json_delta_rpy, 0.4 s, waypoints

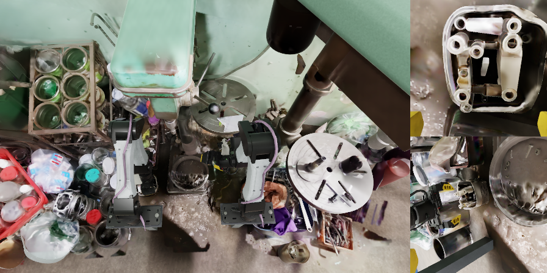R 241 -83 305, 19 72 -66, -5 -67 -74, 94. L 200 240 137, -2 14 -99, 97 23 1, 83. Camera -124 -40 1289, 46 -2 -89, -3 -100 1

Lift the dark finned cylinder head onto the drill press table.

{"left": {"position": {"x": 3.5, "y": 3.8, "z": -56.2}, "rotation": {"roll": 7.5, "pitch": 1.4, "yaw": 0.1}, "grip": 0.87}}
